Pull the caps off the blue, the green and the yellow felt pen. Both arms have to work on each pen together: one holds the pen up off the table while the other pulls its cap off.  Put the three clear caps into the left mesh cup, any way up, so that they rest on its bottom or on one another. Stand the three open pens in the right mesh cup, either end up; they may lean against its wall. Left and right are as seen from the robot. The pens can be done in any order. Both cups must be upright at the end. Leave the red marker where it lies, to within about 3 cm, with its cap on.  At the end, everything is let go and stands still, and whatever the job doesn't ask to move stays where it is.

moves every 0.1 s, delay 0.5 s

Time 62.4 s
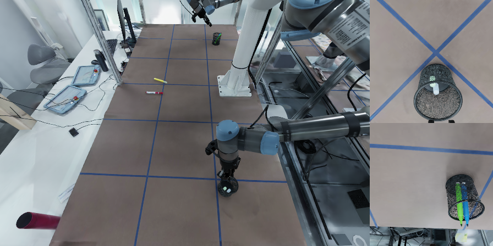C555 R563680669568573504497498600020 L551691302521595477575500566020

R412550450512499515500
R406551437512500517500
R401552421511502520500
R421541434508501516500
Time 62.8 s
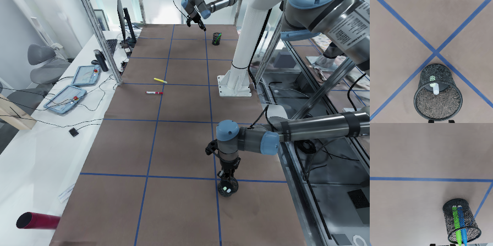C555 R546691664563577514495487599020 L551691302521595477575500566020

R412543415508503520500
R406543396506504523500
R425534412504504519500
R419534391503505522500
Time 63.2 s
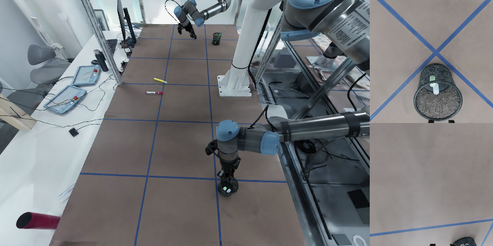C555 R522704650551583523496475597020 L551691302521595477575500566020

R442524417501504516500
R435524395500506519500
R431523374498508522500
R445518394498507518500
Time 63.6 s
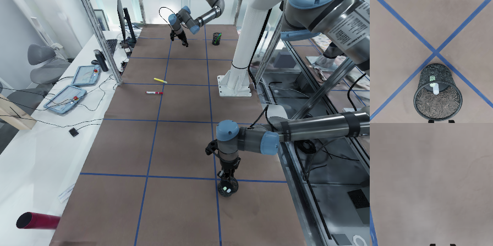C555 R501714630537588528503469595020 L551691302521595477575500566020

R443515375495509521500
R460509407496507515500
R458506389494509517500
R459502374492510518500
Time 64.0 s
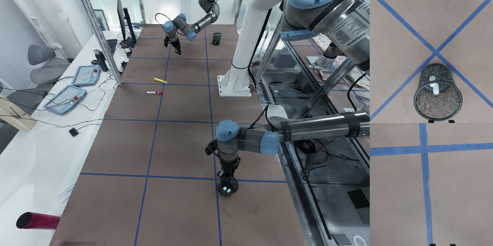C555 R484721607524593528512469594020 L551691302521595477575500566020

R468501396493508515500
R469497385491509515500
R473493383490510515500
R476490381489511515500
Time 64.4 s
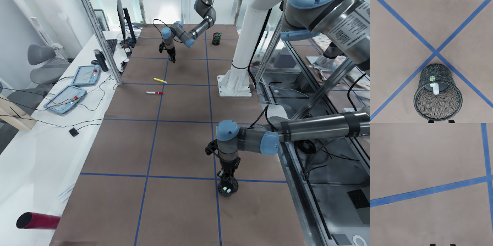C555 R472724581511597524523474594020 L551691302521595477575500566020

R480487386489511514500
R485487402490509511500
R490489426492507508500
R494492451494504505500
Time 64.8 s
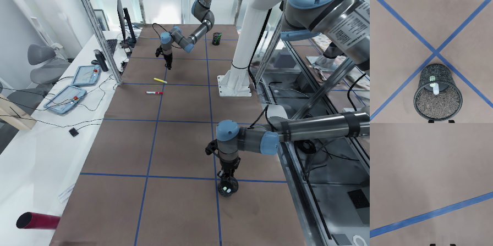C555 R463725554500599517533484593020 L551691302521595477575500566020

R497495471497502503500
R499497484
R500499491
R501499495
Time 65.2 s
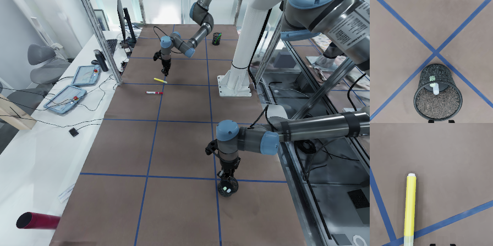C555 R458722529490599509542496591020 L551691302521595477575500566020

R501500497
R501500498
hold
hold
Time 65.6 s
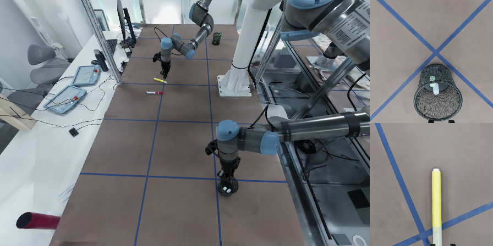C555 R457721522487599507544499590020 L551691302521595477575500566020

hold
hold
hold
R497501501501500502516 L499500505501500501500
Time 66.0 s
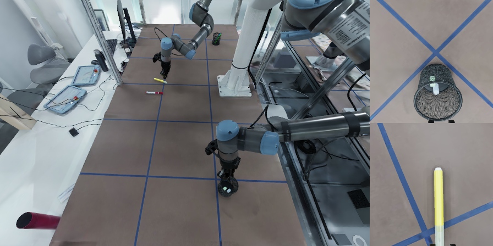C555 R457721521487599507544500590020 L551691302521595477575500566020

R495503502502500504516 L497500511
R491505504504500509516 L497500516502500502515
R488508506506500513516 L497500519503500502515
R485510507507500516508 L497500520503500502515
R484511509509500518500 L497500521503500502515
R483511509509500519500 L496500522503501502506
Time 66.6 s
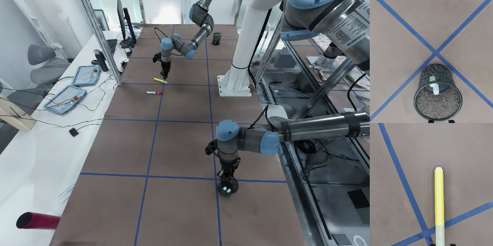C555 R457721521487599507544500590020 L551691302520595477575500566020

R483512510509500520500 L496500522503501502500
R483513510509500518500 L496500522503501502500
R484514510508500517500 L497500522503501502500
R485515509506500512500 L497500522503500502500
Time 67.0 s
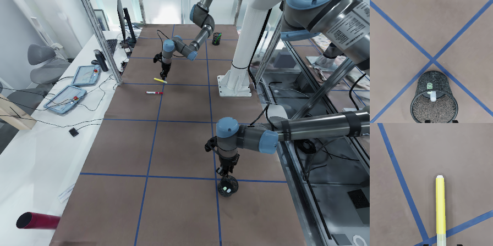C555 R454722522476596512543500590036 L550691307519596479575500566035

R487517509504500508500 L497500522503500502500
R489517508502500504500 L497500522503500502500
R490516506 L497500522503501502500
R493514504 L496500522503501502500
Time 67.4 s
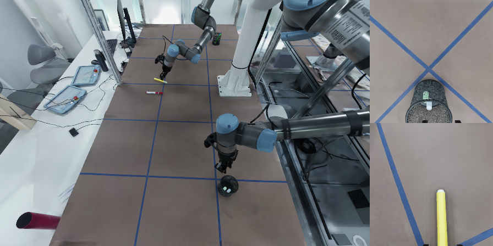C555 R450725524461590519543500590036 L548691312517597481576500565034

R495511502 L496500522503501502500
R496509502 L496500522503501502500
R497506501 L496500521503501502500
R498504501501500500464 L496500521503500502500
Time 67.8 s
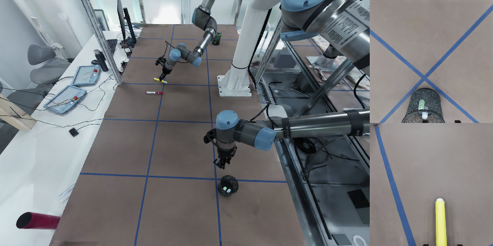C555 R447729526455587521543500590036 L548691318515598484576499565034

R499502500501500500464 L496500522503500502500
R499501500500500500464 L496500522503500502500
L496500522503501502500
R500501500500500500473 L495500523503501502500
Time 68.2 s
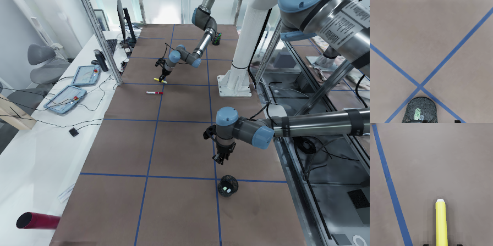C555 R446732527455587521543500590036 L547691323513598486577499564034

R500500500500500500487 L495500523503501502500
R500500501500500500487 L495500523503501502500
R500500500500500500487 L495500523503501502500
R501495500 L495497523504501503500
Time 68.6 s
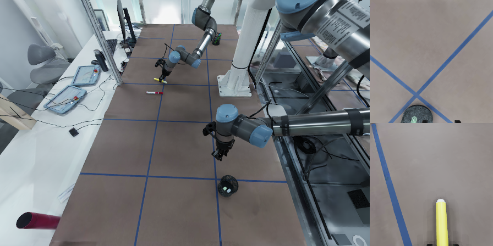C555 R446732527455587522543500590013 L546691328512599489577498564034

R501491500 L495493523504501503500
R505479499499501499490 L493484532505501504500
R509470498498502498490 L492476541506501504500
R515457497496505496490 L489466554507502505500
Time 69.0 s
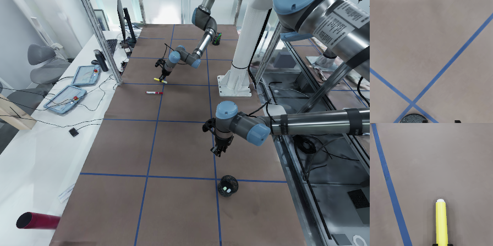C555 R445732527455587522543500590013 L545691334510599491577498563034

R521447495495507495490 L488459565509502506500
R526440493493508493490 L486453573510502507500
R530436491492509492490 L485450579511502507500
R524450494494507493490 L488461562509502506500
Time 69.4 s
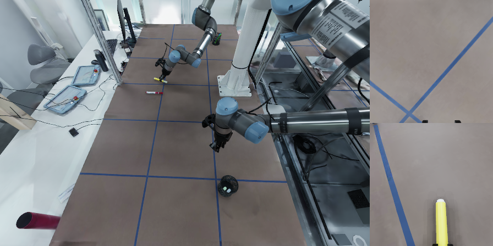C555 R446729526456587521543500590013 L543689340507600495578498562034

R526450493493508493490 L488460563509502506500
R527449493493508493490 L488459564509502506500
R530444491492509492490 L487455571510503507500
R532439490492510491490 L485451577511503507500
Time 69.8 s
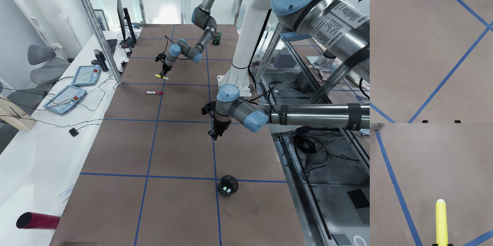C555 R452717524461590519548502588014 L540679356502600502579497561034

R525451493494508493490 L489461560508502506500
R526449491493508493490 L488460562509502506500
R527446490493508493490 L488459564509502506500
R530441489492509492490 L486455570510502507500
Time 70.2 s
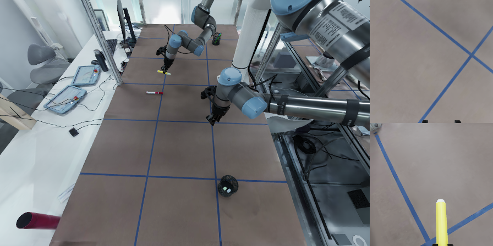C555 R458704521468593516554504584014 L537669372497599510581497559034

R532436488492510492490 L485451576511503507500
R525450491493508493490 L489461560508502506500
R526449490493508493490 L488460562508502506500
R527447490493508493490 L488458564509502506500
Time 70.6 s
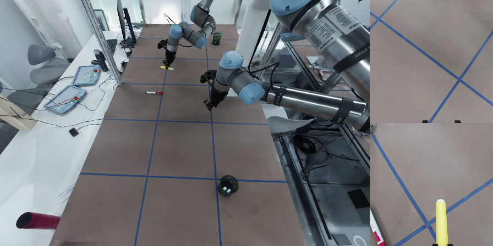C555 R465692519475596512560505580014 L534659388492598518582496557034

R530442489492509492490 L486454570510502507500
R532437488492510492490 L485451576511503507500
R525450491493508493490 L489461560508502506500
R526448490493508493490 L489460561509502506500
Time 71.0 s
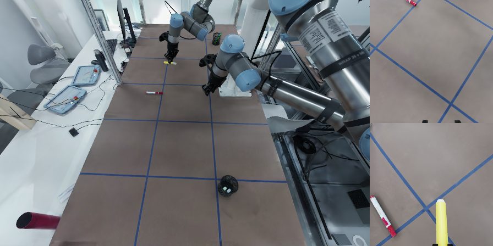C555 R472679516482598508566506575014 L531648404487596526583496555034

R527447490493508493490 L488459564509502506500
R530441489492509492490 L487454570510502507500
R532437488491510492490 L485451576511503507500
R525450491493508493490 L489461560508502506500
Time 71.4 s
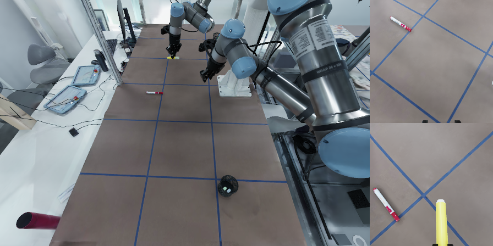C555 R479666514489599503572506570014 L527638421482592534585497553034

R526448490493508493490 L489460561509502506500
R527447490493508493490 L488458564509502506500
R530441489492509492490 L487454570510502507500
R532437488492510492490 L485451576510503507500
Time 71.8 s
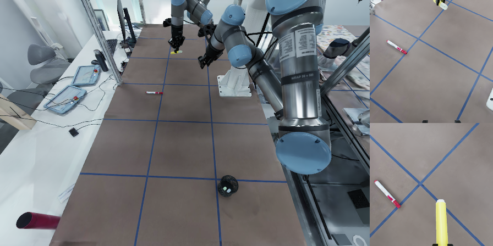C555 R486653511495600497576506564014 L524628437478588541586497551034

R525450490493508493490 L488462560508502505500
R526449490493508493490 L488460562508502506500
R527447490493508493490 L488459564509502506500
R528446490493508493490 L487458565509502506500
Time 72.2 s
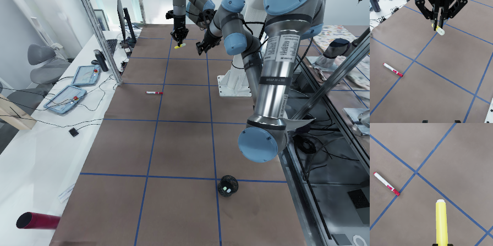C555 R493641508501600491581504559014 L522618452475584549587498549034

R528446490493508493490 L487458566509502506500
R523454492494507494490 L489465555508502505500
R519463493495506495490 L492472544506501504500
R512475496497504497490 L495481529504501503500
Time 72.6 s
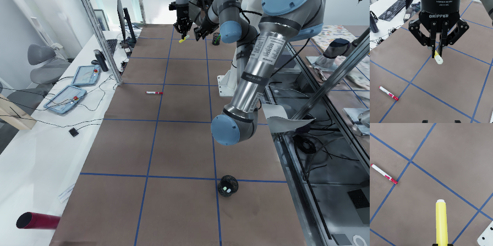C555 R499628505506599485585503552014 L519607468471578555588499547034

R507484498498502498490 L497489518
R504491499 L498494510
R502495500 L499498505
R501497500 L499500502
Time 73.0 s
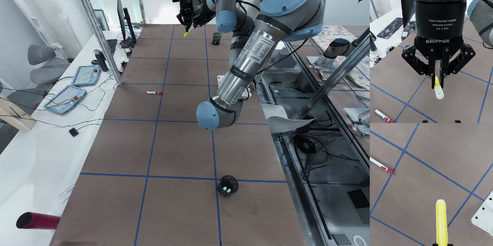C555 R506616503511597479588500547014 L516598483469573561589500545034

R500498501
R500498501
hold
hold
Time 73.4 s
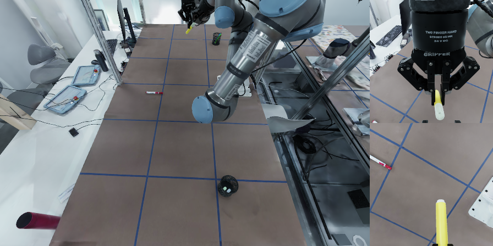C555 R507613502512597477589500546014 L515595487468571563589500545034

hold
hold
L499502502
L498504504
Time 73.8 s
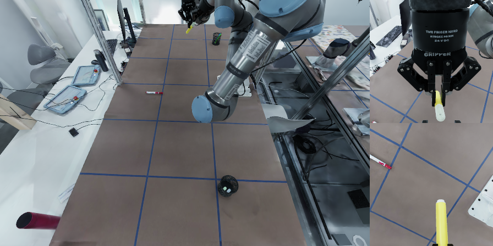C555 R508612502512597477589500545014 L515595487468571563589500545034

L497508507
L496511510500499499500
L494513512
L494515513
L493516514
L493517514
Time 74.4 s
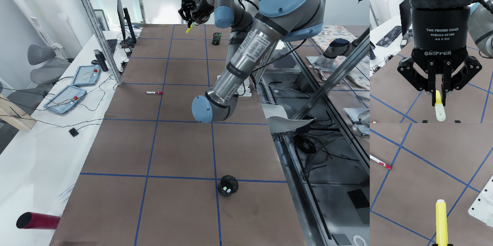C555 R508612502512597477589500545014 L515596488468571563589500545034

L493515513
L494513511
L496509508500500500466
L497506505500500500466
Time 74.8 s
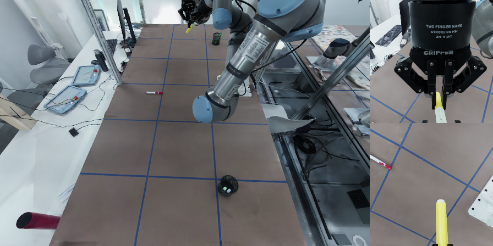C555 R508612502512597477589500545014 L513599491468571563589500545034

L499503502500500500466
L499502501
L500501500500500500476
L500501500500500500486
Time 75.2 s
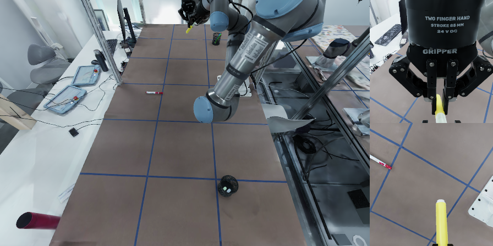C555 R508612502512597477589500545014 L512602494468571563589500546034

L500501500500500500486
L500501500500500500486
L501499498
L501497497
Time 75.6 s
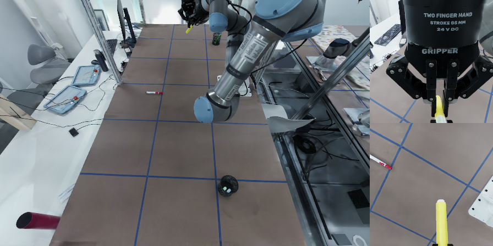C555 R507612502512597477589500545014 L512603494468571563589500545015

L504492492
L506487488
L509479482
L511473476
L512472476
L511474477
L508480484
L506487489
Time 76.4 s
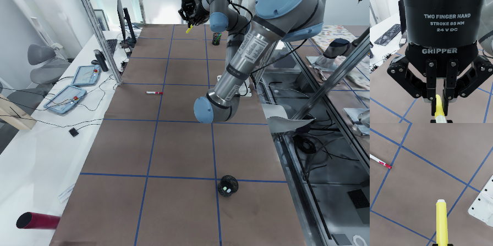C555 R508612502512597477589500546014 L513601493468571563589500545015

L503492494
L502495497
L501497498
L501498499
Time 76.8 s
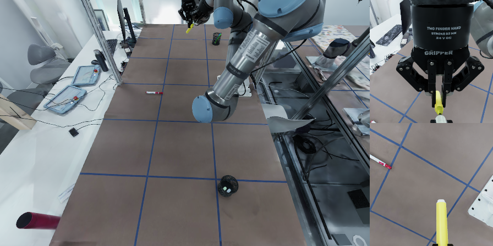C555 R508612502512597477589500545014 L515595487468571563589500546015

L500498499
hold
hold
L498503498499500500490
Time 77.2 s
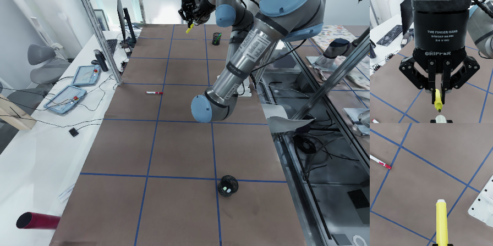C555 R508612502512597477589500545013 L516594486468571563589500546015

L491514492496499500490
L481531481492498500490
L468552466487497499490
L456573448481496498490
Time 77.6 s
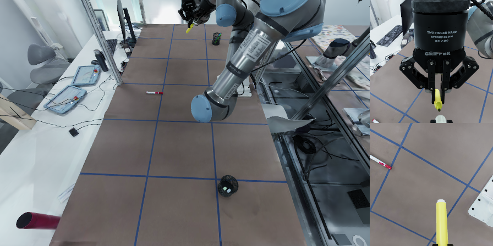C555 R508612502512597477589500545013 L516593486468571563589500545015

L448592426476495497490
L457576436480495497490
L455588416478495496490
L456598393475494494490
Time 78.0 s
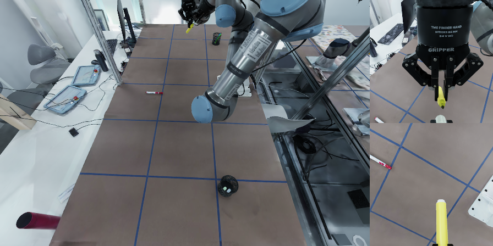C555 R508612502512597477589500545013 L513597483467573560589502546015

L465580410480495495490
L468593383477494493490
L478569409483496494490
L483581379480495491490
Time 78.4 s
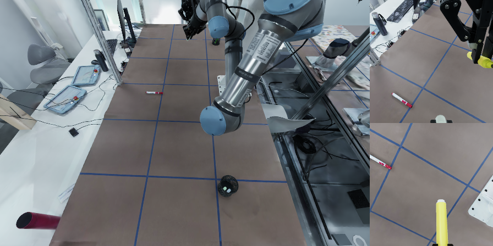C555 R508612502512597477589500545013 L502616468467583545587508549015

L489561405485496493490
L497575371481494490490
L500557399485495492490
L512569364482494488490
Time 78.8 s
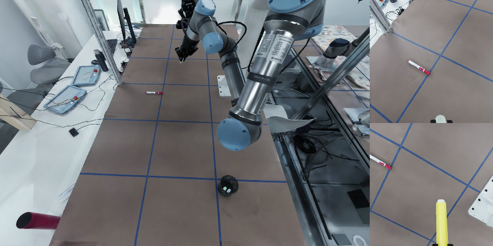C555 R508612502512597477589500545013 L493637444469591527585514551015

L512552393486495491490
L528561360484494487490
L525546391488495490490
L543553361486493486490
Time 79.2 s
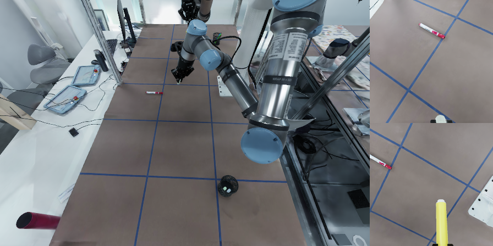C555 R508612502512597477589500545014 L490654418475596512584515552015

L537539393490495489490
L557544367488493486490
L547532398491494489490
L568535377490493487490
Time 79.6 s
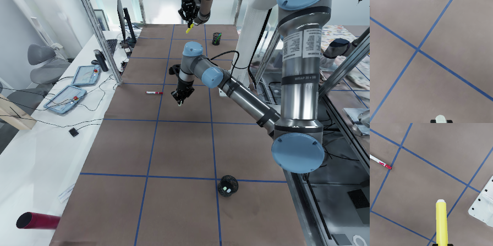C555 R508612502512597477589500545014 L494667389483599499583515554015

L555525407493494490490
L574526390492493487490
L559519417494495490490
L576518405494494488490
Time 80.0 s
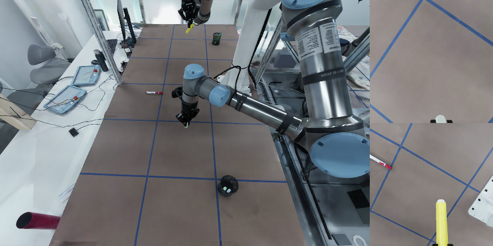C555 R508612502512597477589500545014 L504678360493599489582512556015

L587516403494493487490
L572512423495494490490
L576510426496494490490
L570507437497495491490
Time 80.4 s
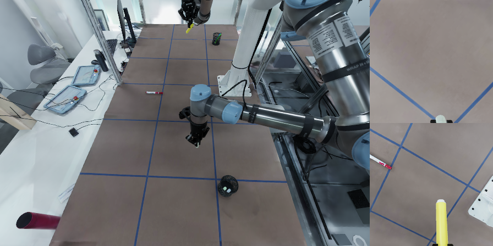C555 R508612502512597477589500545014 L518684335504598482580508560015

L558505450498496493490
L542504465498497495490
L527502479499498496490
L515502488
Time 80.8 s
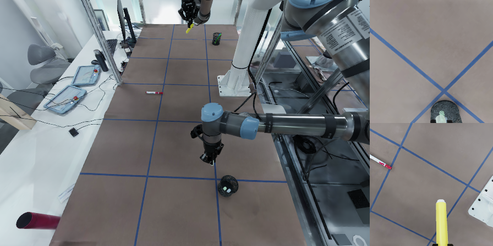C555 R508612502512597477589500545014 L536687315513597478577504564015

L508501493
L505501496
L503501497
L503501498
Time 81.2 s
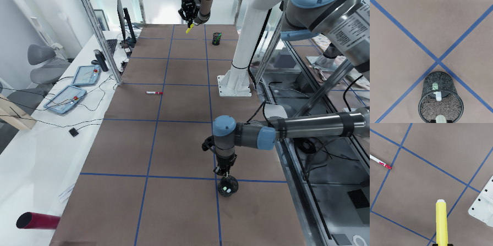C555 R508612502512597477589500545014 L548688304519595477575501566015

L502500499
hold
hold
hold
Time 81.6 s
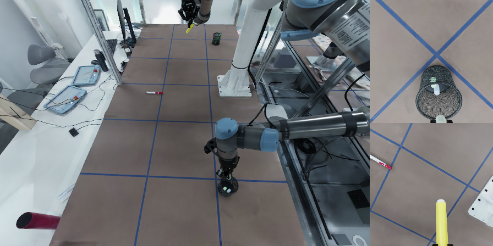C555 R508612502512597477589500545014 L550689302521595477575500566015

hold
R499502501
R498506505501499500490
R495514512502497500490
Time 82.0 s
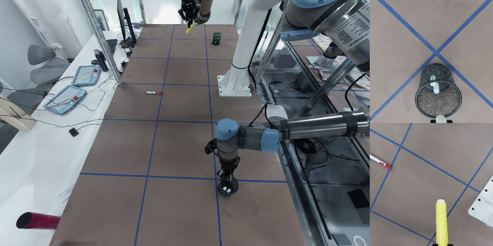C555 R508612502512597477589500545014 L550689302521595477575500567015

R492523521503495499490
R489533531504493499490
R487542542505491498490
R485550552506488498490
R485558563507486497490
R485564573508484496490
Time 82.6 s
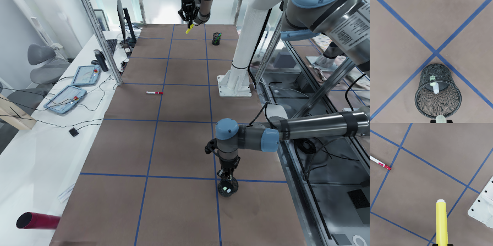C555 R507614504513597478588499547014 L550689302521595477575500567015

R486570584508482494490
R489573594508481493490
R493576603507480491490
R498576612507479489490
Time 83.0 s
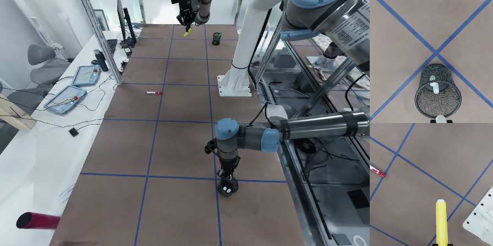C555 R504625514516597484584495554014 L550689302521595477575500567015

R500558588505484491490
R504557594504483490490
R510556601503483489490
R516559615502481487490
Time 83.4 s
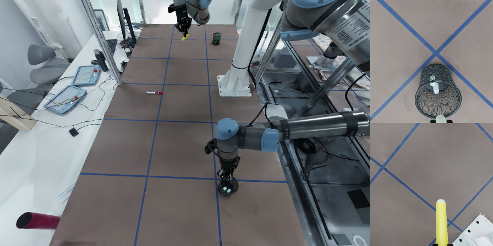C555 R501642534522597494575487565014 L550689302521595477575500567015

R515546593501485489490
R521546601501484487490
R528545608500483486490
R537545620498482484490
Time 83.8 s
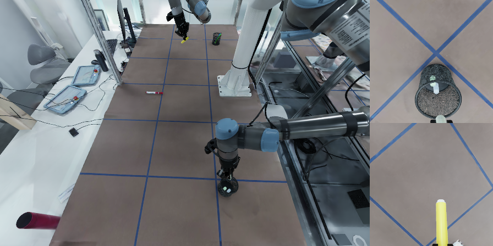C555 R501658558531595502563478575013 L550689302521595477575500567015

R531535597498486487490
R538532602497486485490
R545530605495486484490
R555528615493485482490
